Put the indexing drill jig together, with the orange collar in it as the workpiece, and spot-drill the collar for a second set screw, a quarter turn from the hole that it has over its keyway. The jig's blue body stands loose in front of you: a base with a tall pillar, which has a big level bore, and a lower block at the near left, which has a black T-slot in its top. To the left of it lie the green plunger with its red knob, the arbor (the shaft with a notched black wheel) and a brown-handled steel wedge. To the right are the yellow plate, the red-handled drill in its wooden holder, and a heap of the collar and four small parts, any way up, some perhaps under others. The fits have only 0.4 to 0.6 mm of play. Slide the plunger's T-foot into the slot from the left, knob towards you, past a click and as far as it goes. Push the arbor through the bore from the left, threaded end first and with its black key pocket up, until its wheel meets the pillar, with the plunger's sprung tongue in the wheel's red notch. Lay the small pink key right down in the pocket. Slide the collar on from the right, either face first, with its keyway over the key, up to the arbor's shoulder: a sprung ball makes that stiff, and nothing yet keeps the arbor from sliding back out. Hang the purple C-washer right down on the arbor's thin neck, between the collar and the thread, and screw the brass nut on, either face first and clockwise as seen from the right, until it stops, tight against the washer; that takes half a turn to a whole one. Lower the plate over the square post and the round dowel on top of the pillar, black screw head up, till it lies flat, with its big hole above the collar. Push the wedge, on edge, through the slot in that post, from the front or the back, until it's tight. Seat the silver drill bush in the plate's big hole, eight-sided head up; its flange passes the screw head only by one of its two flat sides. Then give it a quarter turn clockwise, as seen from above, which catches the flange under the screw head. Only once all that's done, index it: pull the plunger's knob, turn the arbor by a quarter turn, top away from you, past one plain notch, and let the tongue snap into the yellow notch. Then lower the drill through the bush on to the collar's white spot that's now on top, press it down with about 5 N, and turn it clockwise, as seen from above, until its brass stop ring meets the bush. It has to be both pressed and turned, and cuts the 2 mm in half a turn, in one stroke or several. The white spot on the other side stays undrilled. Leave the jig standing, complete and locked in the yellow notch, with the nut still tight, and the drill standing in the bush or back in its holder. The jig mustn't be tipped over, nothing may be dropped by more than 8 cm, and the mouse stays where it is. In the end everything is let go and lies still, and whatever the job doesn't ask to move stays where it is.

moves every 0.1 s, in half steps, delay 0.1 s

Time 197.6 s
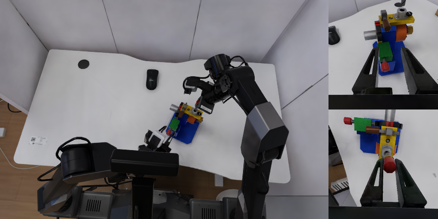C568 R528683330468594512535500594017 L504696309556528578581500442033

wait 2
R500504500
R500508498
R500512498
R500514498
R500514500
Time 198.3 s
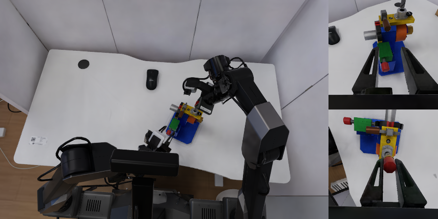C568 R528684330468594512535500594017 L504696309556528578581500442033

R500512500
R502510500
R502510500
R502506500
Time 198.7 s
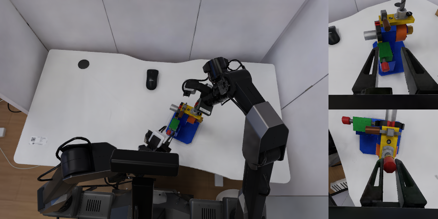C568 R528686330468594512535500594017 L504696309556528578581500442033

hold
hold
hold
R502506500500490500490
R502512500498478500490
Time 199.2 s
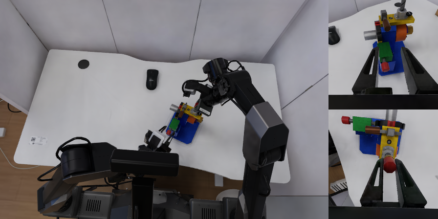C568 R528687330468594512533499594017 L504696309556528578581500442033

R500518500496470501490
R500522500496466501490
R500522500496464501490
R500520500498464500490
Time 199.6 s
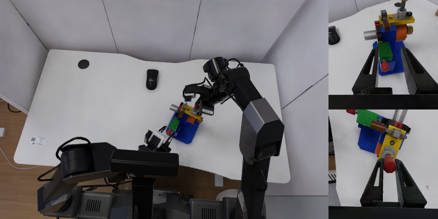C568 R528689330466594504509499600017 L504696309556528578581500442033

R500520500498464500490
R502520500496466501490
R502522500496476499490
R500522500496488499490
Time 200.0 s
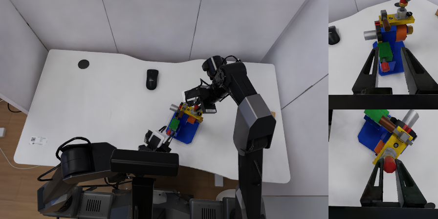C568 R528692329466594495484499599017 L504696309556528578581500442033

R500516500498494500490
R500510500500500500490
R500510502
R500510502500514498490
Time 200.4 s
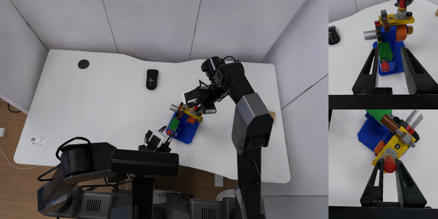C568 R528694329467594494479499598017 L504696309556528578581500442033

R500512502500524498490
R500510500500530498490
R500510500500536498490
R500510500500538498490
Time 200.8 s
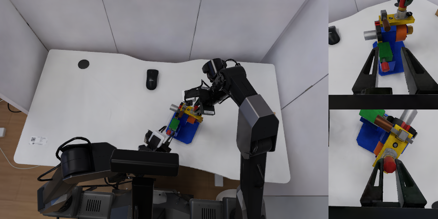C568 R528694330465594500499500600017 L504696309556528578581500442033

R500510500500536498490
R500510500500536498490
R500510500500538498490
R500510500500538498490
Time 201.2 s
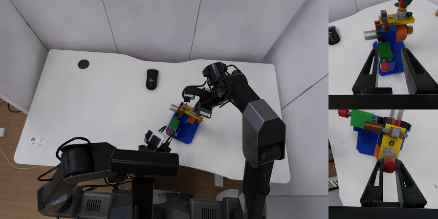C568 R528694330466594510527500596017 L504696309556528578581500442033

R500510500500536498490
R500510500500536498490
R500510500500538498490
R500510500500538498490
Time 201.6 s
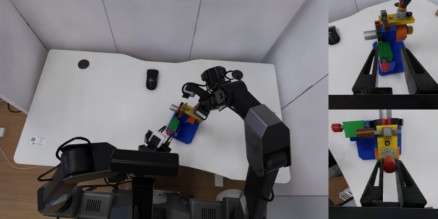C568 R528694330470594519553500585017 L504696309556528578581500442033

R500510500500536498490
R500510500499536496490
R500510500499538496490
R498510500500538498490
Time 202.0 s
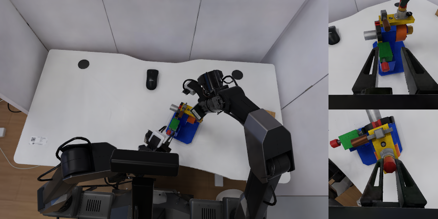C568 R528694330477594526575500566017 L504696309556528578581500442033

R500510500500538498490
R500508500500536498490
R500508500498536498490
R500510500497538497490
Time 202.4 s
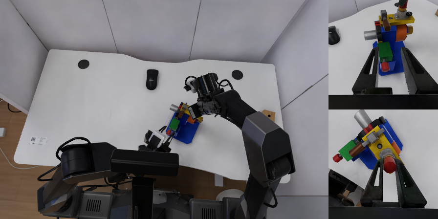C568 R529694330485594532590500543017 L504696309556528578581500442033

R500512500497538497490
R500512498497536497490
R498512500497536497490
R498512500497538497490
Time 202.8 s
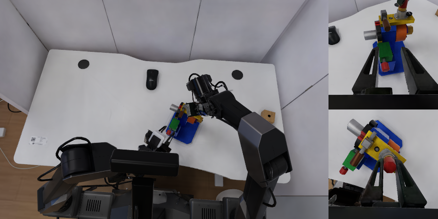C568 R529694331494594535599501516017 L504696309556528578581500442033

R498512500497538497490
R498510500497536497490
R498510500498536498490
R498510500500538498490
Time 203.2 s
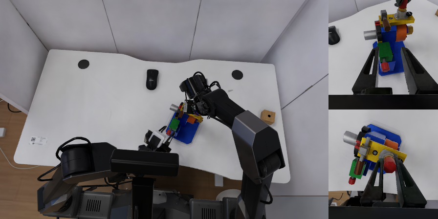C568 R529694331504594534599500487017 L504696309556528578581500442033

R498510500499538496490
R498510500497536497490
R498512500497536497490
R498510500498536498490
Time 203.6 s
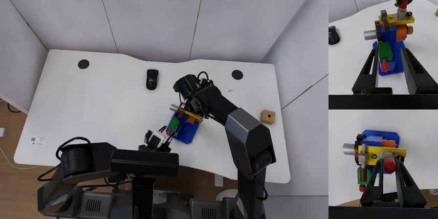C568 R529695330514594532591501459017 L504696309556528578581500442033

R498510500498536498490
R498510500497538497490
R498510500497538497490
R498510500497536497490
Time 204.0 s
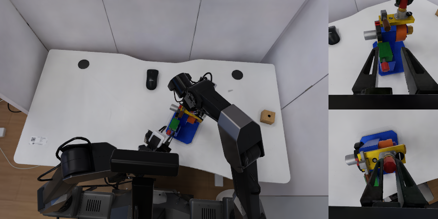C568 R529695330522594527576501435017 L504696309556528578581500442033

R498508500500536498490
R498510500499532496490
R498510500497528497490
R498510500498514498490
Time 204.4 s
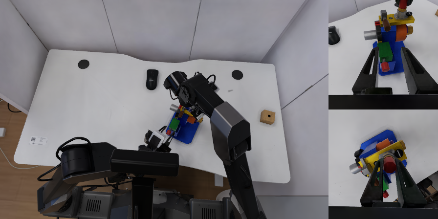C568 R529695330528594521557501418017 L504696309556528578581500442033

R498510502
R500508500
R500508500
R500508500
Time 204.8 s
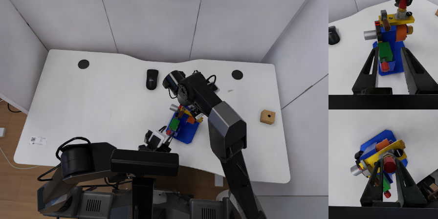C568 R529695330529594519554500416017 L504696309556528578581500442033

R500508500
R500508500
R500508500
R500508500
R500506500
R500506500
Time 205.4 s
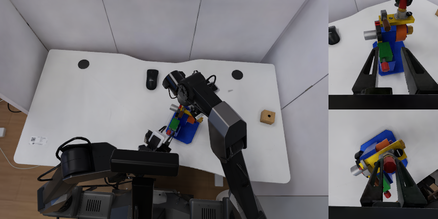C568 R529695330529594520554501416017 L504696309556528578581500442033

R498508500
R498508500
R500500500498498498490
R500494500
R498492500500488500490
R497488503500478502490
R500488502500470502490
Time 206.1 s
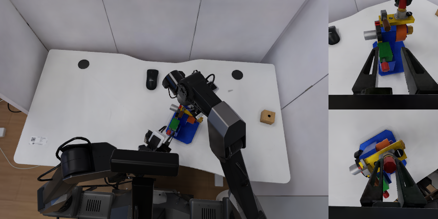C568 R529695330529594520559499420017 L504696309556528578581500442033

R502490502503466503490
R500492500503466503490
R500492500501464504490
R500494500501472504490
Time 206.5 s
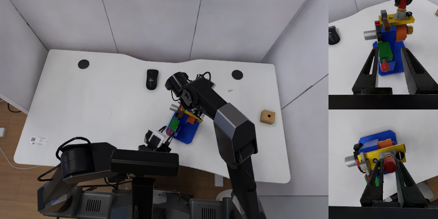C568 R529695330523594526578498438017 L504696309556528578581500442033

R500498500503484505490
R500504500502494502490
R502508500500502502490
R500508500
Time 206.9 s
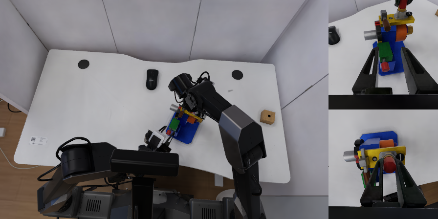C568 R529695330519594529584499446017 L504696309556528578581500442033

R500506500500514500490
R500506498500524498490
R498506498498530498490
R500506500498534498490
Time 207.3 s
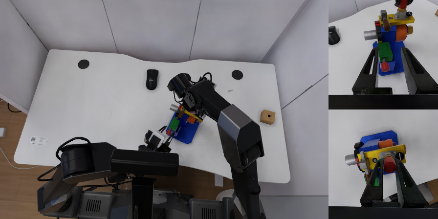C568 R529695330522594527576501436017 L504696309556528578581500442033

R500506500498534498490
R498506500498534498490
R498502500498526498490
R498500502499516496490
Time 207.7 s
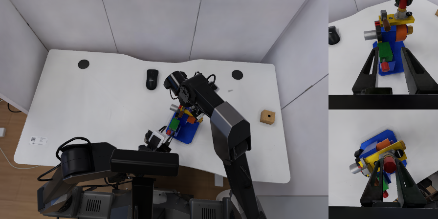C568 R529695330528594521558501419017 L504696309556528578581500442033

R500500502500506498490
hold
hold
hold
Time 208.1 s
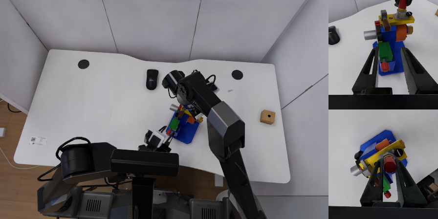C568 R529695330530594519554500416017 L504696309556528578581500442033

R500500500500500500518
R502498500500500500518
R502496500500500500512
R502492502
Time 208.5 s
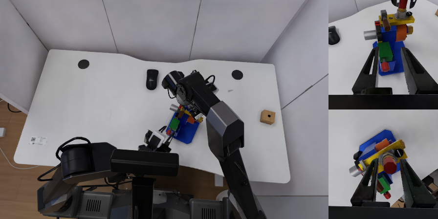C568 R529696330530594518554499416032 L504696309556528578581500442033

R500494502
R500494500
R500496500
hold
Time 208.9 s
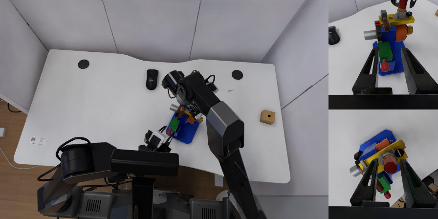C568 R529695330530594518554499416033 L504696309556528578581500442033

hold
R479494488509502504517
R463490480516500507517
R464488475511496506509
R469492478509498504500
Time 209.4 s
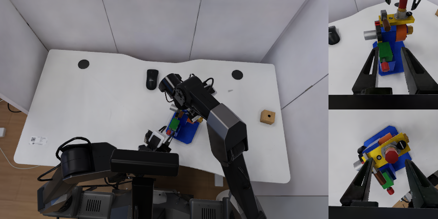C568 R525694328527593524554506416049 L504696309556528578581500442033

R474496483509500502500
R476498483507498503500
R481496486507498503500
R485496489506500501500
